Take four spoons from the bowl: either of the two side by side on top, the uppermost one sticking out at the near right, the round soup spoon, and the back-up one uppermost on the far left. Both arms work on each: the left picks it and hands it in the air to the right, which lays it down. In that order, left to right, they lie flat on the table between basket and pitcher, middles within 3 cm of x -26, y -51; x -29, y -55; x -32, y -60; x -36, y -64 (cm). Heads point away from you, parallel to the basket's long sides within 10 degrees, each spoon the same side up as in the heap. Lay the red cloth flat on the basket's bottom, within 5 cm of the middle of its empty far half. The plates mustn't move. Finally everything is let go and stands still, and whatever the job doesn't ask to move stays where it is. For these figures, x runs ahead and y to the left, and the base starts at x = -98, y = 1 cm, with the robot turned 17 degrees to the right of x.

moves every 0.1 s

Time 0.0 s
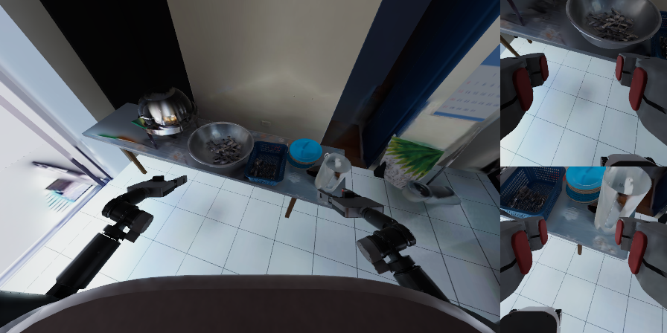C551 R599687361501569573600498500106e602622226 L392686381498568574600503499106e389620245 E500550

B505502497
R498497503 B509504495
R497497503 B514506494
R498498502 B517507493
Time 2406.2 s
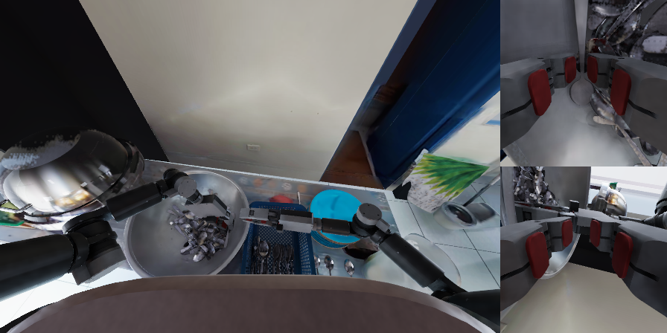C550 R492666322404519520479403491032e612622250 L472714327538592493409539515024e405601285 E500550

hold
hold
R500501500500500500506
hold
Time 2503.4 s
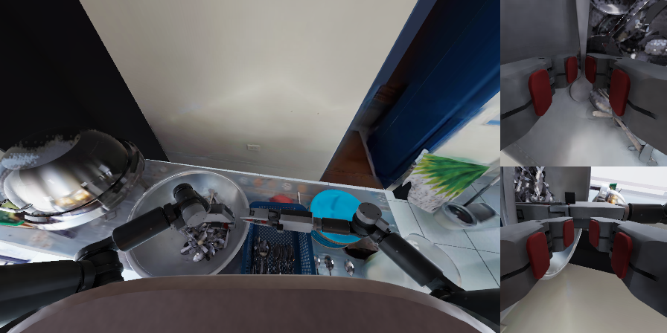C550 R492666322404519520479403491028e611622250 L473715328525596509404524514021e410613271 E500550

hold
R500500500500500500505
hold
hold
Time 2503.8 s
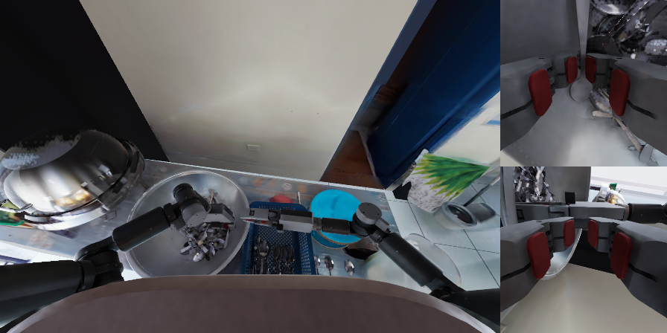C550 R492666322404519520479403491029e611622250 L473715328525596509404524514021e410613271 E500550

R500500500500500500506
hold
hold
hold
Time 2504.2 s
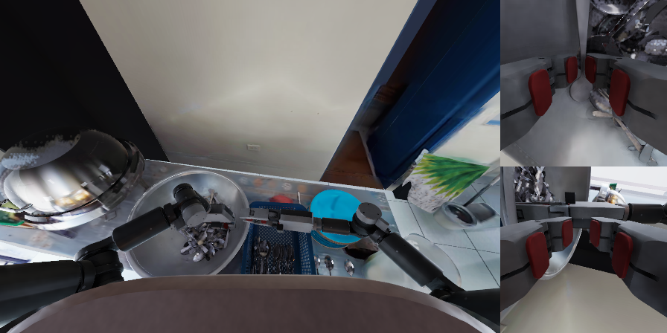C550 R492666322404519520479403491032e611622250 L473715328525596509404524514021e410613271 E500550

hold
hold
hold
R500500500500500500506
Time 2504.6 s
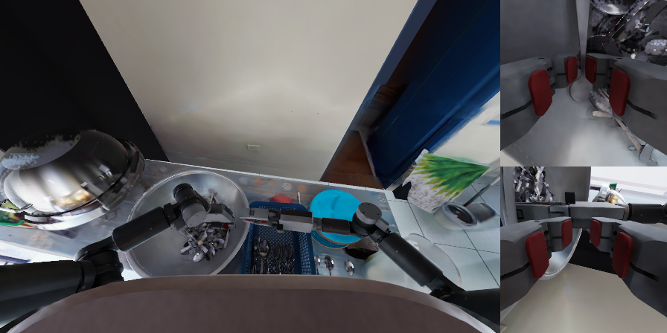C550 R492666322404519520479403491032e611622250 L473715328525596509404524514021e410613271 E500550

hold
hold
R500500500500500500505
hold
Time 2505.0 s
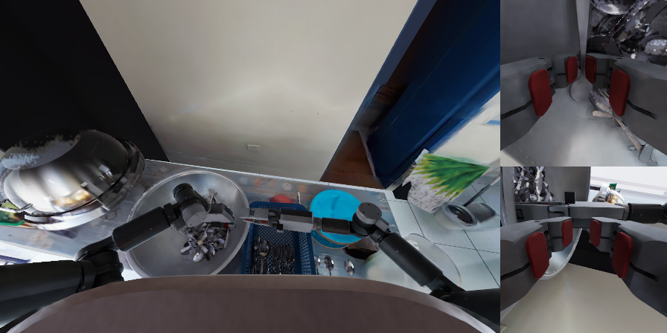C550 R492666322404519520479403491032e611622250 L473715328525596509404524514021e410613271 E500550

hold
hold
hold
hold
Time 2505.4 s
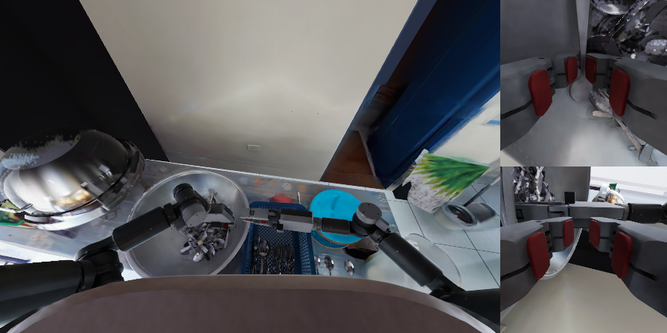C550 R492666322404519520479403491029e611622250 L473715328525596509404524514021e410613271 E500550

hold
R500501500500500500506
hold
hold
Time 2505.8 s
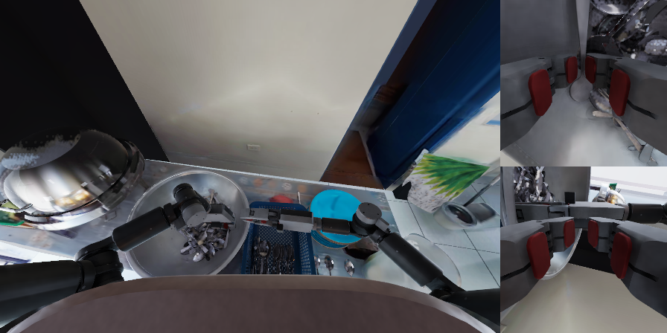C550 R492666322404519520479403491029e611622250 L473715328525596509404524514021e410613271 E500550

R500500500500500500506
hold
hold
R500500500500500500506
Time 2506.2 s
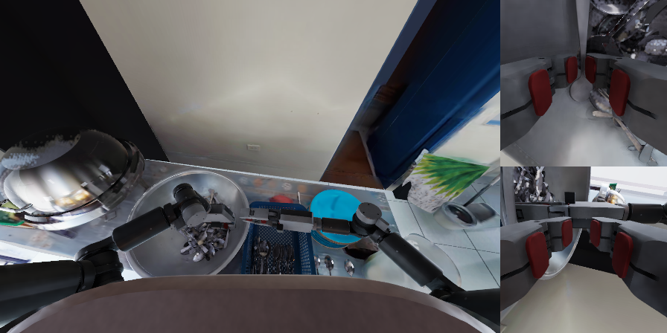C550 R492666322404519520479403491033e611622250 L473715328525596509404524514021e409613271 E500550

L499500500500500499500
L498499499500500498500
L497499499499500498500
L498500499499500497500
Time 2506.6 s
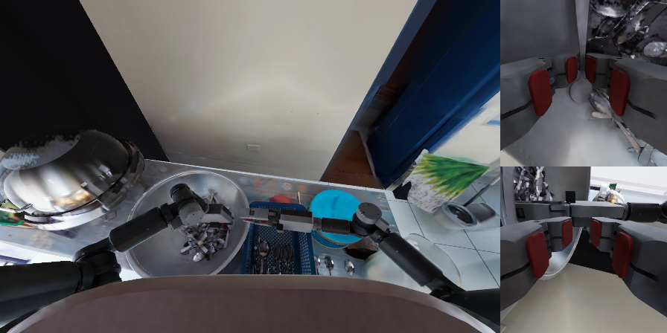C550 R492666322404519520479403491030e611622250 L472715327528596508405526514021e408613271 E500550

hold
hold
R500500500500500500505
hold
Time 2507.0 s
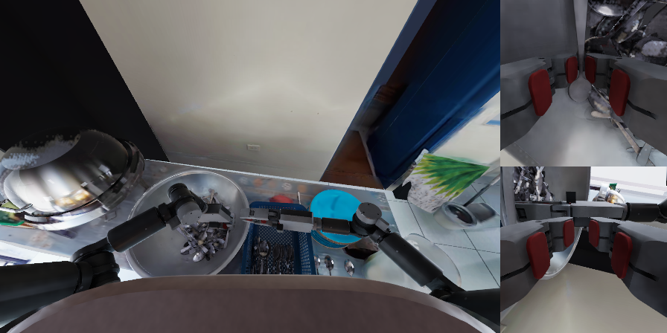C550 R492666322404519520479403491028e611622250 L472715327528596508405527514021e407614270 E500550

hold
R500500500500500500505
hold
hold
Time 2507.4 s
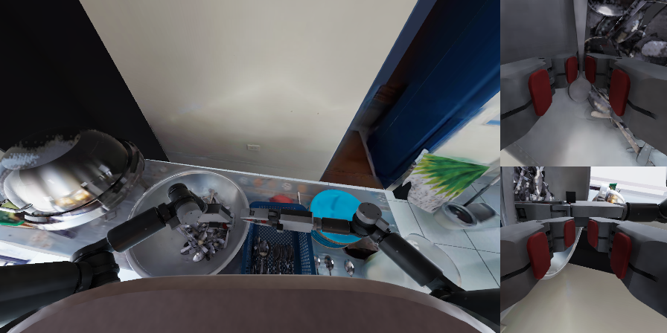C550 R492666322404519520479403491028e611622250 L472715327529596508405527514021e407614270 E500550

R500501500500500500506
hold
hold
hold
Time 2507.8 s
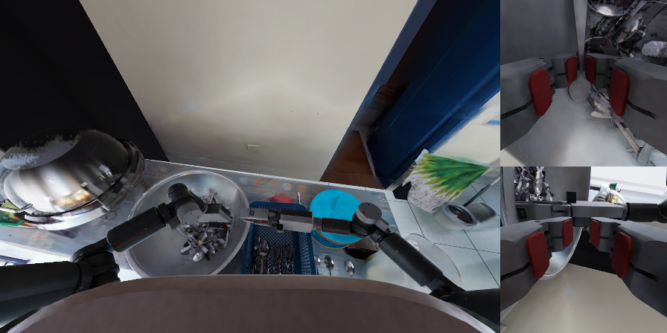C550 R492666321404519520479403491032e611622250 L472715327529595508405527514021e407614270 E500550

L500500500500500501500
hold
hold
R500500500500500500506 L500501500
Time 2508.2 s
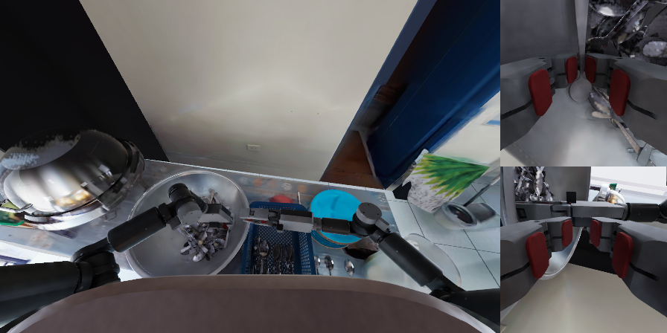C550 R492666321404519520479403491031e611622250 L472715327528596508405527514021e407614270 E500550

hold
L500501500
R500500500500500500507
L500500500
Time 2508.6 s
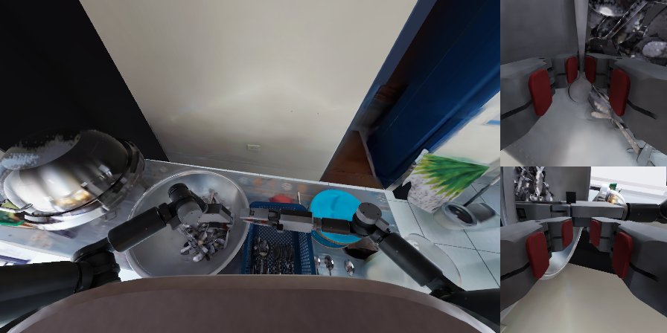C550 R492666321404519520479403491029e611622250 L472715327528596508405527514021e407614270 E500550

hold
R500500500500500500505
hold
hold
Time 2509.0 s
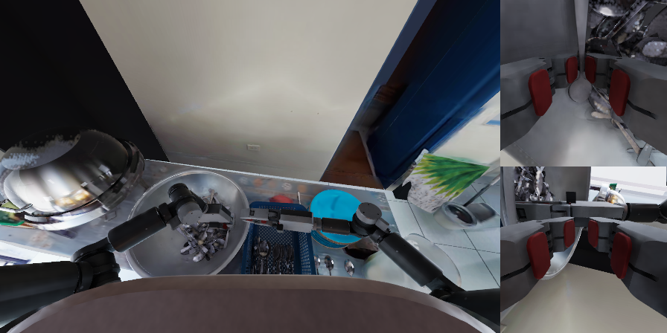C550 R492666321404519520479403491028e611622250 L472715327528596508405527514021e407614270 E500550

hold
hold
hold
hold
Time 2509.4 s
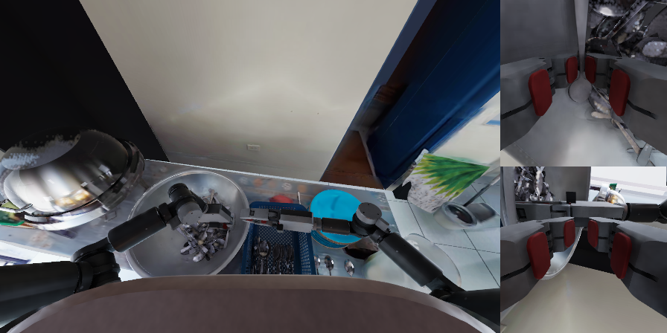C550 R492666321404519520479403491029e611622250 L472715327528596508405527514021e407614270 E500550

R500501500500500500506
hold
hold
R500500500500500500506
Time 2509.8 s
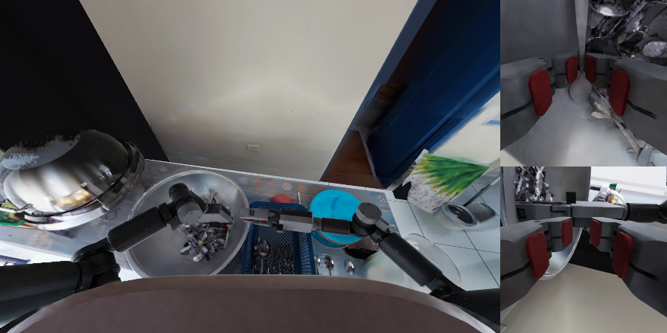C550 R492666321404519520479403491032e611622250 L472715327528596508405527514021e407614270 E500550

hold
hold
hold
hold
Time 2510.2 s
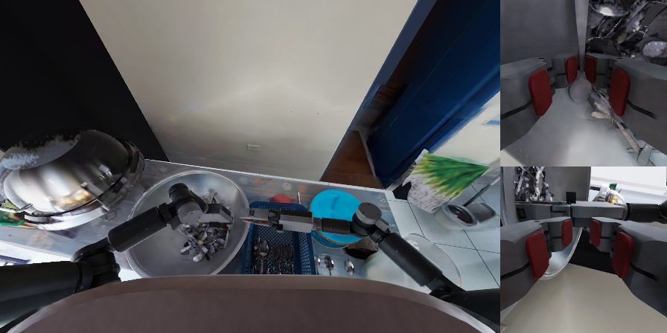C550 R492666321404519520479403491030e611622250 L472715327528596508405527514021e407614270 E500550

hold
hold
R500500500500500500505
hold
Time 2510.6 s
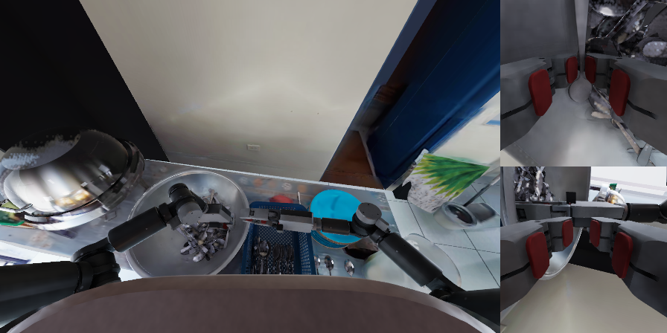C550 R492666321404519520479403491031e611622250 L472715327528596508405527514021e407614270 E500550

hold
R500500500500500500505
hold
hold
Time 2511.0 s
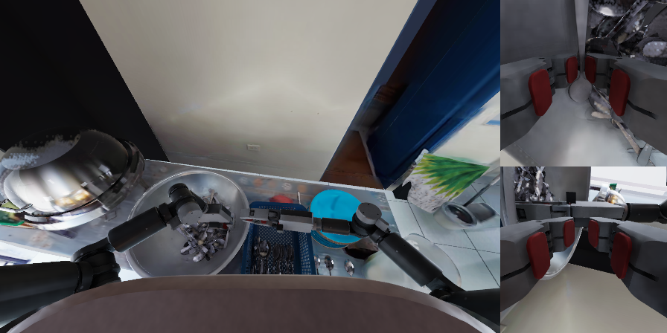C550 R492666321404519520479403491026e611622250 L472715327528596508405527514021e407614270 E500550

hold
R500500500500500500506
hold
hold
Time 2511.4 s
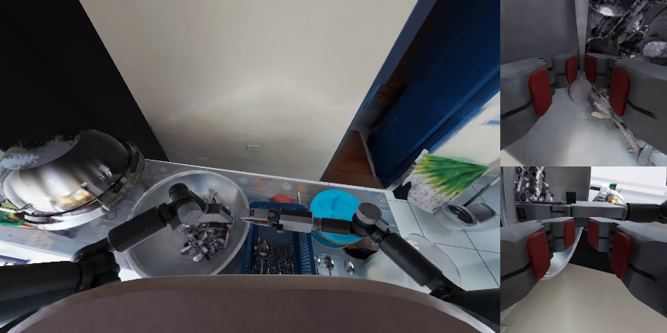C550 R492666321404519520479403491029e611622250 L472715327528596508405527514021e407614270 E500550

R500500500500500500505
hold
hold
hold
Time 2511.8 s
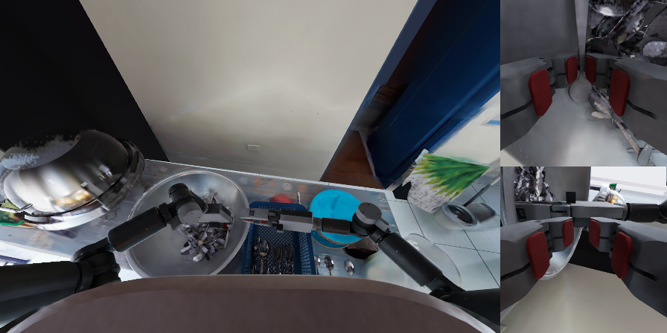C550 R492666321404519520479403491031e611622250 L472715327528596508405527514021e407614270 E500550

hold
hold
hold
R500500500500500500506
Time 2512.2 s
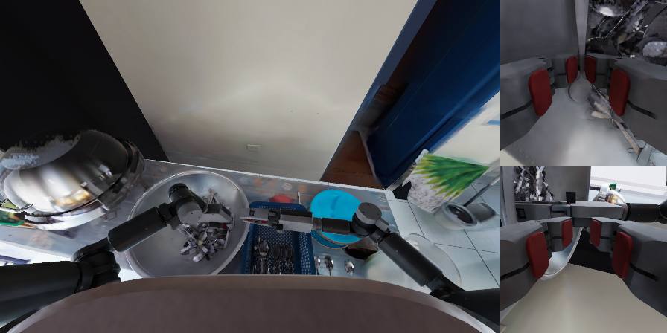C550 R492666321404519520479403491032e611622250 L472715327528596508405527514021e407614270 E500550

hold
hold
R500501499500500500506
hold
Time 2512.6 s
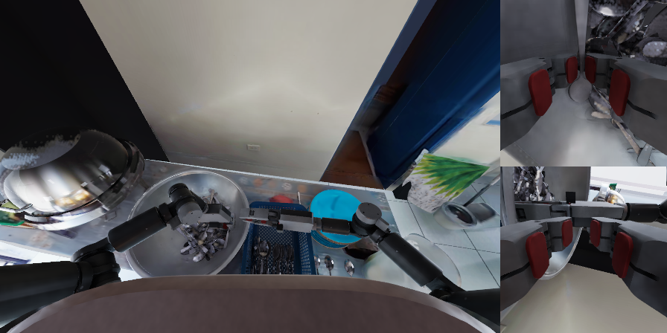C550 R492666321404519520479403491029e611622250 L472715327528596508405527514021e407614270 E500550

hold
hold
hold
hold
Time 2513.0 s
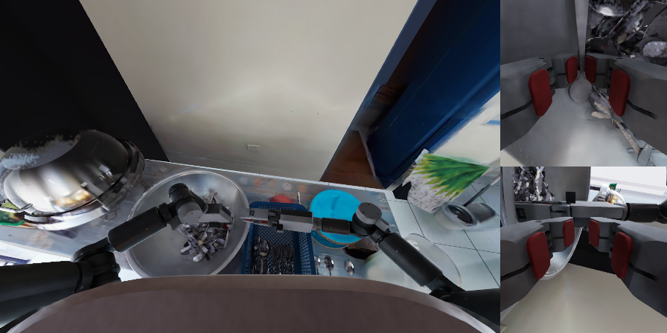C550 R492666321404519520479403491028e611622250 L472715327528596508405527514021e407614270 E500550

hold
R500500500500500500505
hold
hold
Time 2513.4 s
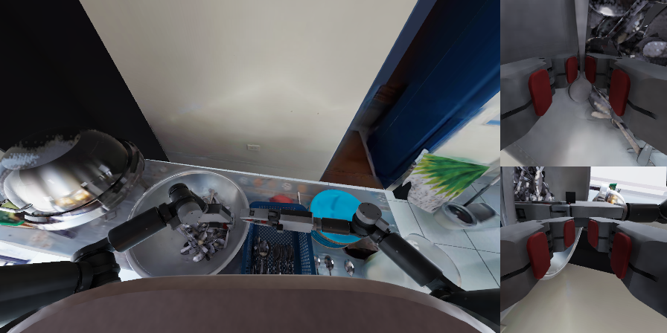C550 R492666321404518520479403491025e611622250 L472715327528596508405527514021e407614270 E500550

R500500501500500500506
hold
hold
R500500500500500500505
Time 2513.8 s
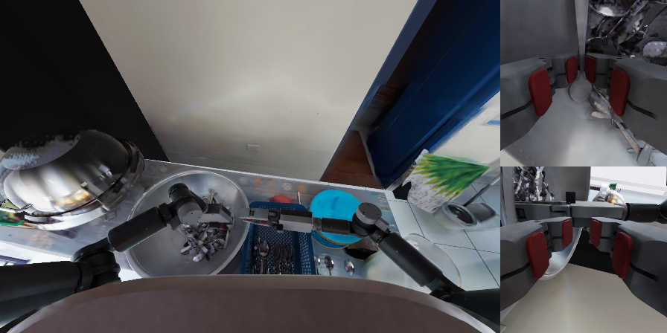C550 R492666321404519520479403491032e611622250 L472715327528596508405527514021e407614270 E500550

hold
hold
hold
hold
